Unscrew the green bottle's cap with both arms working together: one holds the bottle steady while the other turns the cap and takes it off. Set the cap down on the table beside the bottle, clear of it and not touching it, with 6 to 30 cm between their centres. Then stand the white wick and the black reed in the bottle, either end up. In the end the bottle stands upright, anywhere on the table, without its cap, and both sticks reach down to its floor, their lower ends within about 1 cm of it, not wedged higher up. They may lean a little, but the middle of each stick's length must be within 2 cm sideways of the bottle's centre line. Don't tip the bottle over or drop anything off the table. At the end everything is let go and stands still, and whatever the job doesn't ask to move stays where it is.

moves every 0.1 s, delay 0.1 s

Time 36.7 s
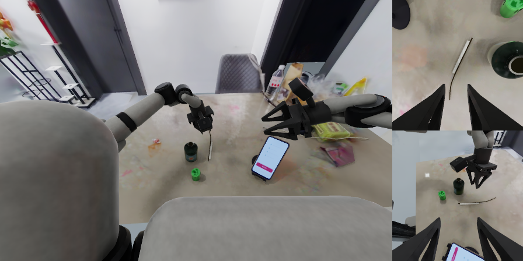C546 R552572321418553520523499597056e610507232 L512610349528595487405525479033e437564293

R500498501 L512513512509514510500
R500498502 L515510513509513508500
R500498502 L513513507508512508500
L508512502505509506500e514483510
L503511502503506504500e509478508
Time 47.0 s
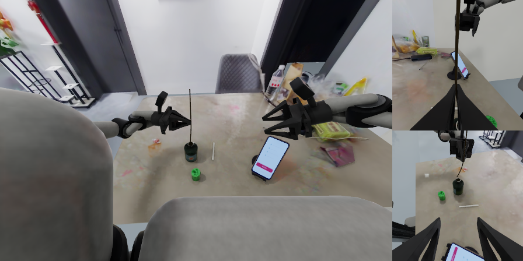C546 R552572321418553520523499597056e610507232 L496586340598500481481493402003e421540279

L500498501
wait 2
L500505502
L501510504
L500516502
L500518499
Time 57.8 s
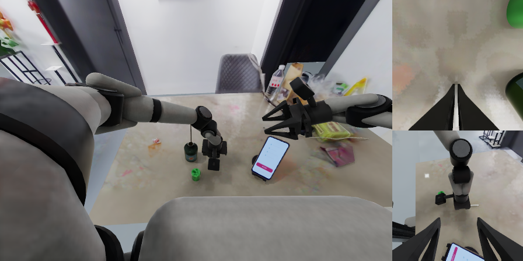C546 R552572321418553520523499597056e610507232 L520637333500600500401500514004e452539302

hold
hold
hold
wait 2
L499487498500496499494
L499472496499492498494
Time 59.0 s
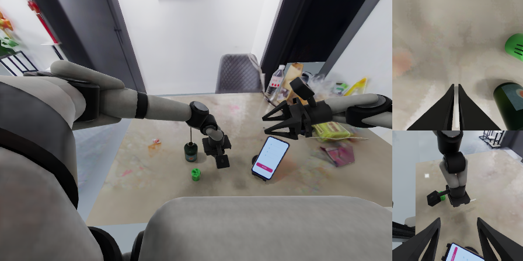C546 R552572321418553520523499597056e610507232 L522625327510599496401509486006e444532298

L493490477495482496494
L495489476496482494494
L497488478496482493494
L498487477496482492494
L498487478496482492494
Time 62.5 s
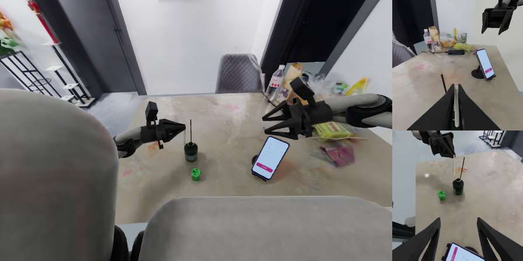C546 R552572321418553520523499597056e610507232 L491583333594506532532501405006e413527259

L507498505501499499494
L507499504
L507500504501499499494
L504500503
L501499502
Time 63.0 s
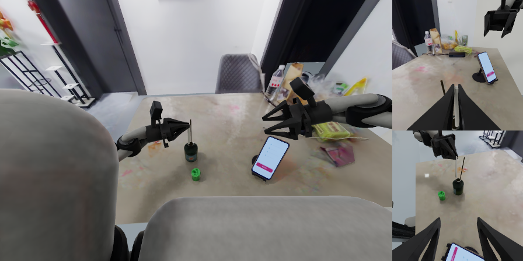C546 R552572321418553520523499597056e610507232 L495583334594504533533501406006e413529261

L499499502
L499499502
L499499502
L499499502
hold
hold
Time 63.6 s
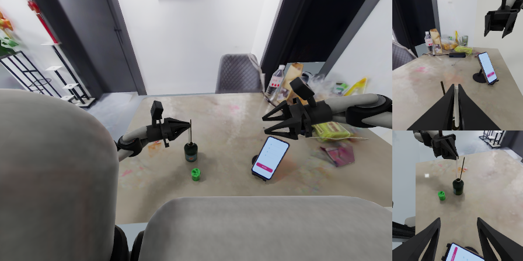C546 R552572321418553520523499597056e610507232 L495583335594504533533501406006e413530261

hold
L500505503
L500510505
L500516503
L500518499
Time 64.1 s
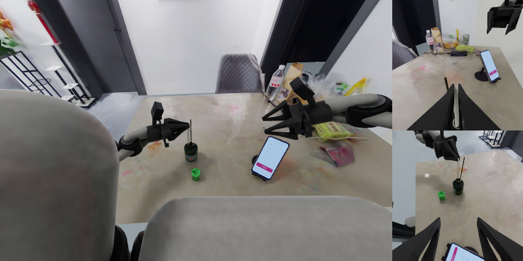C546 R552572321418553520523499597056e610507232 L494586336594505534534502406006e414531263

L500526499
L499535498
L499535496496500501494
L496543492494500503494
L495549490492500504494
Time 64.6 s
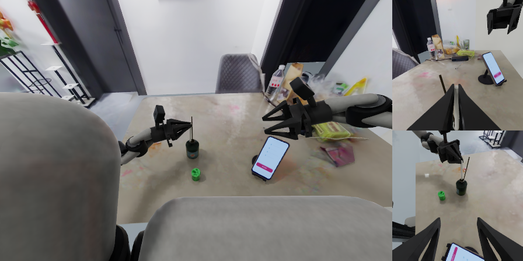C546 R552572321418553520523499597056e610507232 L497587339594496532533508406006e415538268

L493553489491499506494
L490556488490499507494
L487558488489498508494
L486560488488498509494
L485562487487498509494
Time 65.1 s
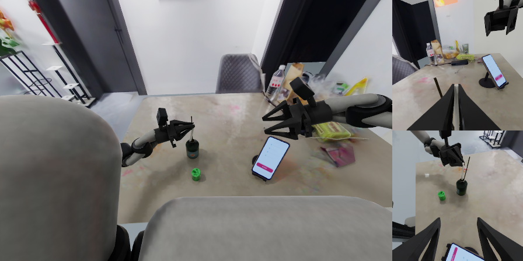C546 R552572321418553520523499597056e610507232 L499588340595490531532511406006e416543270

L484565487487497510494
L483567486486497510494 B500499494
L483569485486498510494 B500499492
L482568485486498510494 B500499491
L483567483486498510494 B500499490
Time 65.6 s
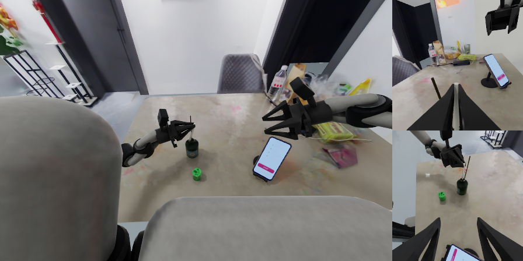C546 R552572321418553520523499597056e610507232 L499589341594489531532512406006e416545271

L483567483485498510514 B500499490
L483567483485498511509 B500499490
L484559483487499509505 B500499491
L502502494 B500499492
L504489505503501498500
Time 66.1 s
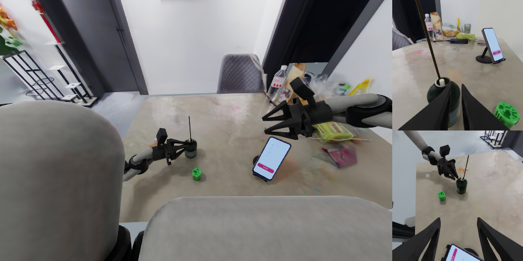C546 R552572321418553521524499597056e610507232 L493610335594506534534500406015e416548269

L504496499
L504498497
L503498498
L502498499
hold
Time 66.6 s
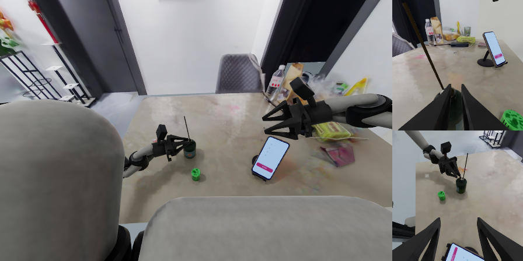C546 R552572321418553520523499597056e610507232 L493608337594504535535502406015e416548270

hold
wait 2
L491499495
L480497491
L471496489
L466497490
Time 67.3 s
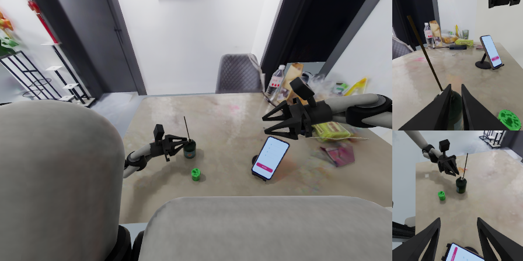C546 R552572321418553520523499597056e610507232 L490606335594502533533502406015e415546268

L471497490
L482499492
L479491491499500501535
L472482488499500501535
L476487493500499502522
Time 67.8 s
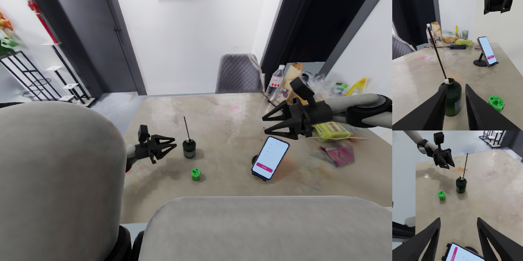C546 R552572321418553520523499597056e610507232 L479602330594502533533501406036e413541263

L488495499
hold
hold
hold
hold
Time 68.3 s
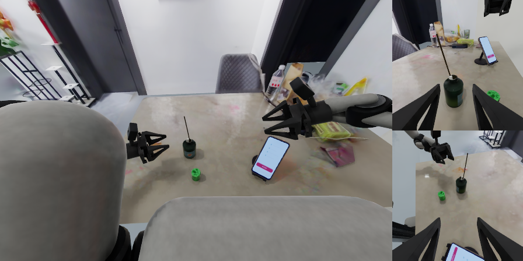C546 R552572321418553520523499597056e610507232 L473599330594504535535503406049e412536260

hold
hold
hold
hold
hold
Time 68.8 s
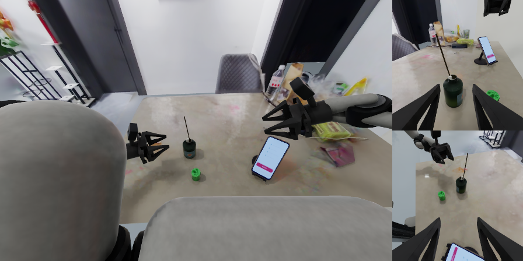C546 R552572321418553520523499597056e610507232 L473599330594504535535502406049e412536260

hold
hold
hold
hold
hold
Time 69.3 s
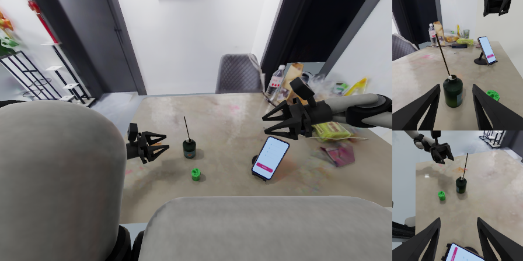C546 R552572321418553520523499597056e610507232 L473600330594504535535502406049e412536260

done
